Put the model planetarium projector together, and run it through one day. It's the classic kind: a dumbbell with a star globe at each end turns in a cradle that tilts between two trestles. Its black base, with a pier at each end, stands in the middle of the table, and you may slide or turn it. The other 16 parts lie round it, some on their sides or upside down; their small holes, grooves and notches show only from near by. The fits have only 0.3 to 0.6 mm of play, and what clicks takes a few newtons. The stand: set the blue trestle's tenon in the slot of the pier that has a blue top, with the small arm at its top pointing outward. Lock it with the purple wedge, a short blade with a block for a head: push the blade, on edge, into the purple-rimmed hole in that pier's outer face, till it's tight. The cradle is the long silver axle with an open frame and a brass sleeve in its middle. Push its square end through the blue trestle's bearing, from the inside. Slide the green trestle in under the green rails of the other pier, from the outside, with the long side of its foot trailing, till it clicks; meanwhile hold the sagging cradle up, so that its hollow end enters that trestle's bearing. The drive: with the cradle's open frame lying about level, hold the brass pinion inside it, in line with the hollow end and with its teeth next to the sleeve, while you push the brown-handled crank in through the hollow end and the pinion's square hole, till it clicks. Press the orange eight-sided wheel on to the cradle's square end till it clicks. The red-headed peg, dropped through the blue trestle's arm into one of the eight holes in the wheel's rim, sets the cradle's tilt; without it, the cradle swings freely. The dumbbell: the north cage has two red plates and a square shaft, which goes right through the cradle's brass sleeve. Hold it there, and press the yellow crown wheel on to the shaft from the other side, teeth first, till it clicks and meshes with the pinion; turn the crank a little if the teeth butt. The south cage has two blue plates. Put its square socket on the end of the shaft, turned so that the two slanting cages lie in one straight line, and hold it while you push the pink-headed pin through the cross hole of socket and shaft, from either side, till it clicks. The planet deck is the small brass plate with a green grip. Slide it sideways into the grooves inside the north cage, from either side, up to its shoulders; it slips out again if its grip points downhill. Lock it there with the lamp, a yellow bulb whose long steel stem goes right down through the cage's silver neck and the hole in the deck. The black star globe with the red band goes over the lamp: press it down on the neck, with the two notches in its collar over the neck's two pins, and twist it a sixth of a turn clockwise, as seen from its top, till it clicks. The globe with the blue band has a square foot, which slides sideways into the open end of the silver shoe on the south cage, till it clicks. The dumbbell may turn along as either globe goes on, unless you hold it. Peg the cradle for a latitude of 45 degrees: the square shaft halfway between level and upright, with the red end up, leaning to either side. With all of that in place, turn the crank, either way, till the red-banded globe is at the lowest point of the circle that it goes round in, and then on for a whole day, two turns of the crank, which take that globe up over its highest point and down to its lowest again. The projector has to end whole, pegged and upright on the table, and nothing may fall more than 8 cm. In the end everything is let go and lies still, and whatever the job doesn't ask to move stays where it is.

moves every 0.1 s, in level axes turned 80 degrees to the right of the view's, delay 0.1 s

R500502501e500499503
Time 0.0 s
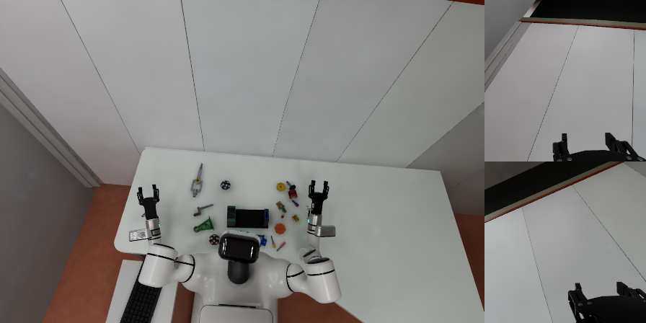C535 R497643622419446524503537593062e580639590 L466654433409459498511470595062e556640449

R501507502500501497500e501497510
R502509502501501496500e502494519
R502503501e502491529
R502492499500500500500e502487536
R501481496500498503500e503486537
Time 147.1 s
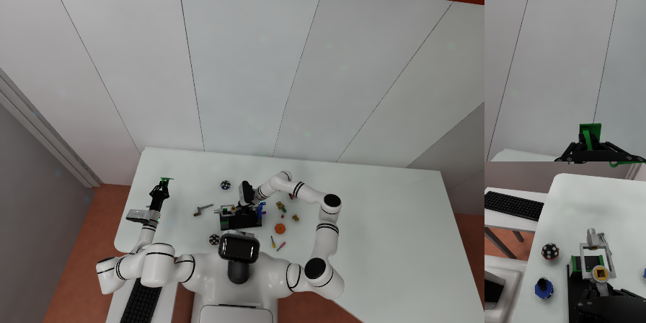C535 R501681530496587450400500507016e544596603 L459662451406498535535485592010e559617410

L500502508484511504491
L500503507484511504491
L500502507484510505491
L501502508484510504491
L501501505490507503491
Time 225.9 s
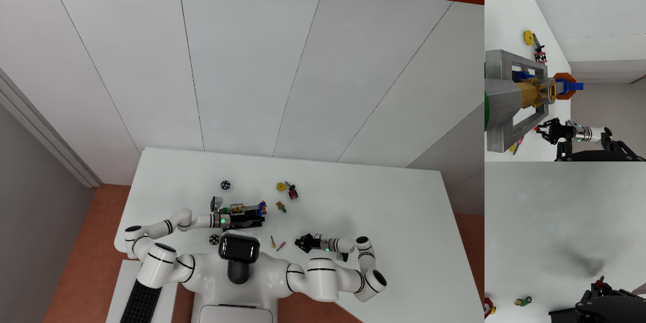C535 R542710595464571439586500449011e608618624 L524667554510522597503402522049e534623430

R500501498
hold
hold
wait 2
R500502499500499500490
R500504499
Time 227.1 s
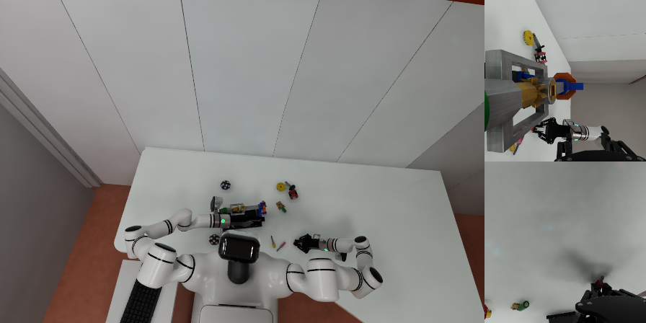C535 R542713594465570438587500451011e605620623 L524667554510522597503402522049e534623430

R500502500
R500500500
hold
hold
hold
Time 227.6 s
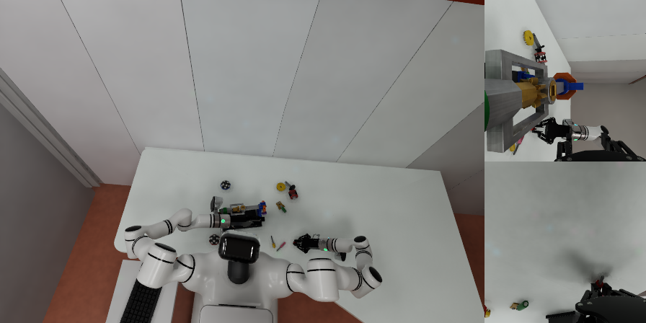C535 R542713594465570438587500451011e604621623 L524667554510522597503402522049e534623430

hold
hold
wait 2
R500500500500500500514
R500500500500500500511
R500500500500500500508
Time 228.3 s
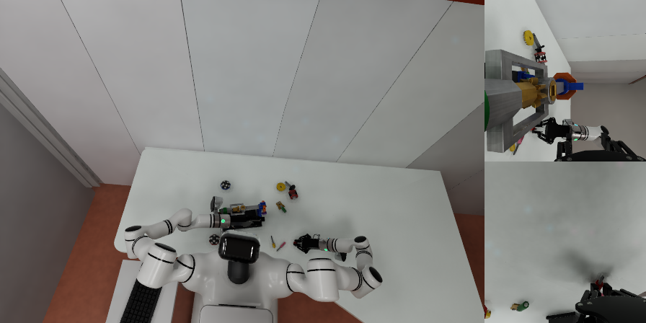C535 R542713594465570438587500451020e605620623 L524667554510522597503402522049e534623430

hold
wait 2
R502495504
R505490509
R507484514503500499500
R507480515506500497500
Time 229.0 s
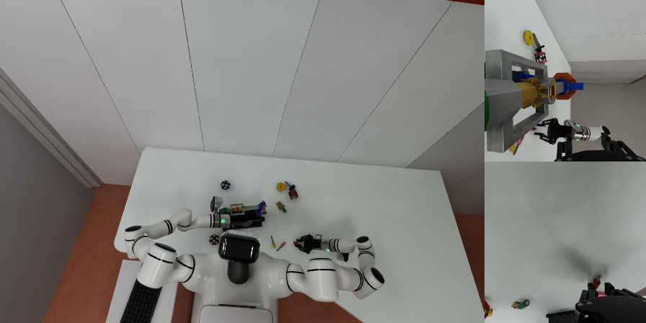C535 R544709597466571439587500451021e606617625 L524667554510522597503402522049e534623430

R505486510511500494500
R502493503514500492500
R498493499516498493500
R496493500517498494500
R493491498516498494500
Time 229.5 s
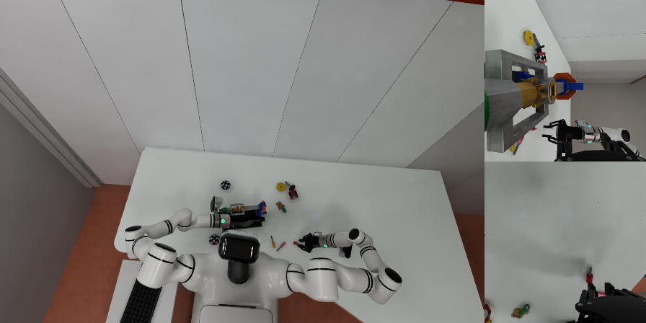C535 R545705597477588458586498449021e607604632 L524667554510522597503402522049e534623430

R493491497516497494500e465471513
R491491497516496494500e459477508
R489489498516496494500
R490491497516497494500
R492493494515497493500
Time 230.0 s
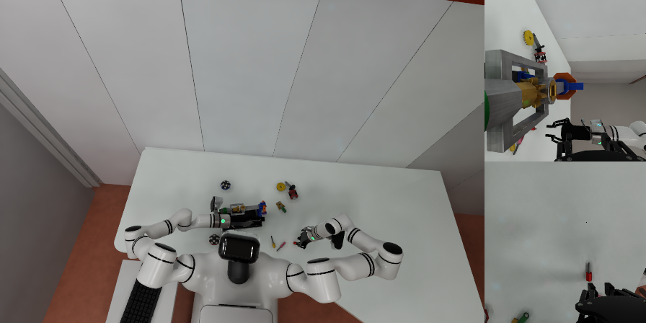C535 R544701596492598485585499448021e591595635 L524667554510522597503402522049e534623430

R494498494510497495500
R495503494506497498500
R499506497505499498500
R498506497504499498500
R498506498504499498500
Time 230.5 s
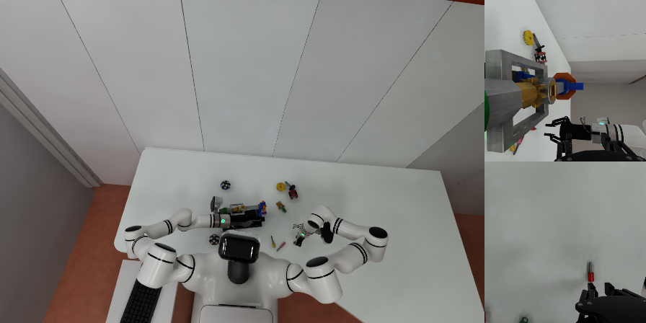C535 R542702594498600498587500450021e578598631 L524667554510522597503402522049e534623430

R499503498
R499500498
hold
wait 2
R500510500
R500518500
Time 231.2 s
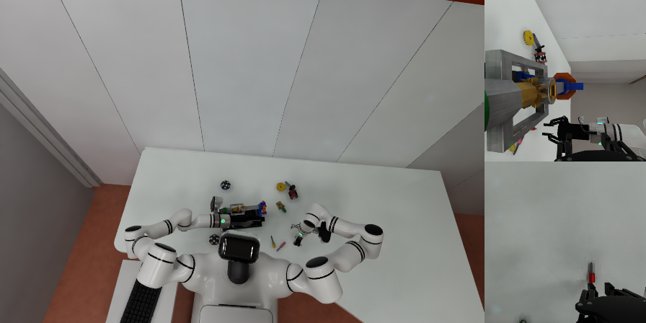C535 R542704594499600500587501450021e576600630 L524667554510522597503402522049e534623430

R501519499499499499500
R500513498
R500511498
R500510498
R501509499
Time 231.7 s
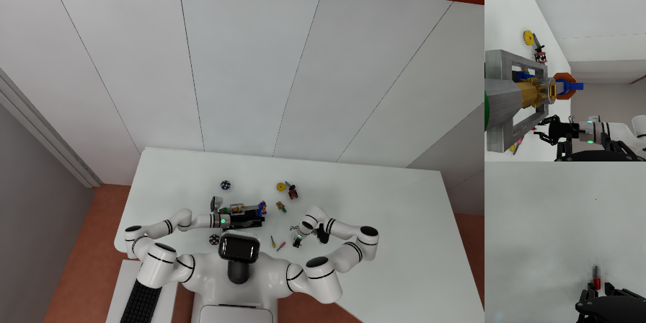C535 R542711594500600500587500451021e576604628 L524667554510522597503402522049e534623430

R501508499
R501507499
R500507499e496501498
R500507499e496501498
R498504499
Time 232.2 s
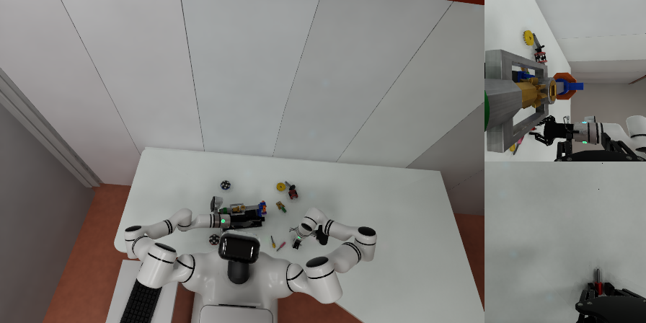C535 R542715595500600500587500451021e575606627 L524667554510522597503402522049e534623430

R499502499500500500479
R500501499500500500479
R499500499500500500490
R499500499500500500490
R500500500500500500490
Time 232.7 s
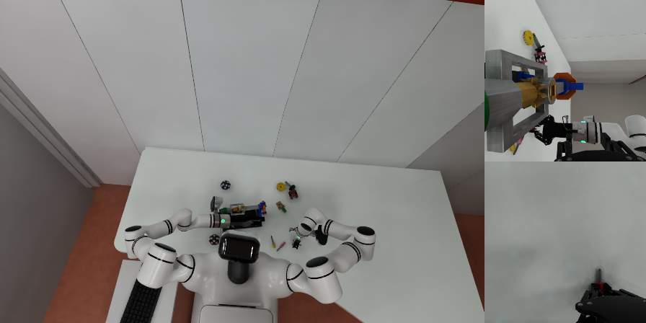C535 R542715594500600500587500451011e575606627 L524667554510522597503402522049e536624429

hold
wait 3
R500489500 L496503488503493500471
R500479500 L493506475505486501471
R495477499498502505490 L493510467505485499483
R492481497496504509490 L492509466505486499500
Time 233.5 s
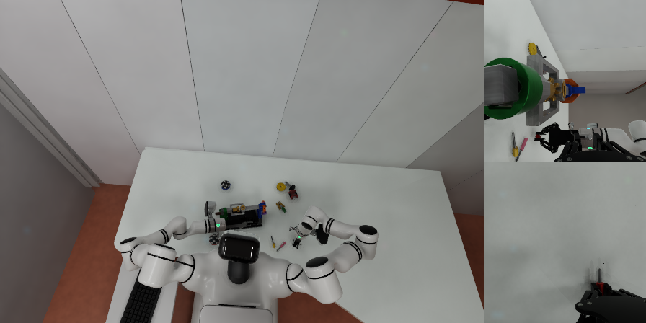C535 R541709593498600498587501450011e577603629 L522669545496516599502401516021e548627425

R494486498496504509490 L492509471504488499500
R493487497495504509490 L493509471504489499500
R492488495494504510490 L492508468505489500500
R491488495495505510490 L492509467504489500500
R490487494494505510490e522493506 L492508468505488500500
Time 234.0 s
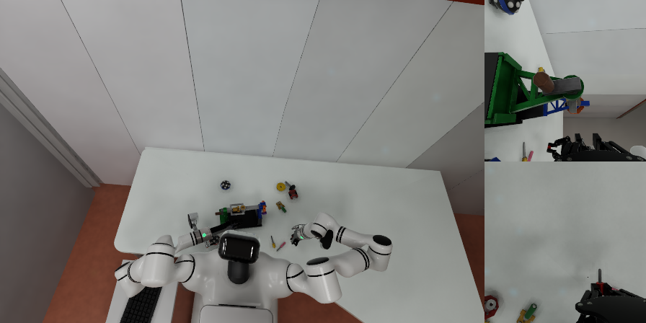C535 R537702590480597490581511443011e588599633 L517673529476509597500400509021e567631423

R488485491493505512490e524494505 L491508467506487500500e531508513
R490488494495504510490 L493507474504490500500e525507514
R488486492493504510490 L493505488504491501500
R482481489490505513490 L489504495505489501500
R482479487489506514490 L493502498504493500500
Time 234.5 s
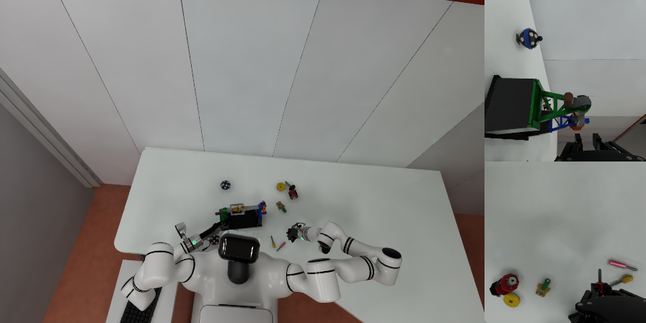C535 R529694585458588479573518434011e600599634 L512677518457501590501400501021e577634428

R482479487489506514490 L497500499
R481477485489506514490
R481476483488506513490
R482475481488505513490
R483473482488504513490
